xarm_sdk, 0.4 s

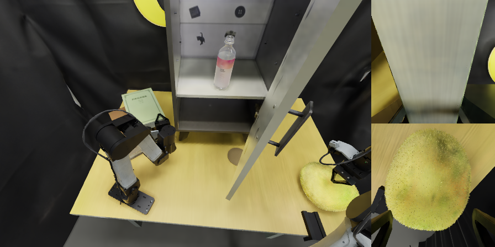R 371 -424 164, 3 0 -100, 80 -60 2, 97. L 347 349 139, 73 68 -5, 6 1 100, 40. Camera -111 1 781, 58 26 -77, 41 -91 0
right.set_servo_cartesian([371.2, -424.4, 163.5, 178.7, -1.0, 52.9])
right.set_gripper_position(838)
left.set_servo_cartesian([347.0, 349.1, 138.8, 93.0, -1.6, 132.8])
left.set_gripper_position(349)

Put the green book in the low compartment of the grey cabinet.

right.set_servo_cartesian([369.4, -425.1, 161.6, 179.4, -0.4, 52.6])
right.set_gripper_position(849)
left.set_servo_cartesian([342.4, 350.8, 181.9, 88.1, -0.6, 135.6])
left.set_gripper_position(0)
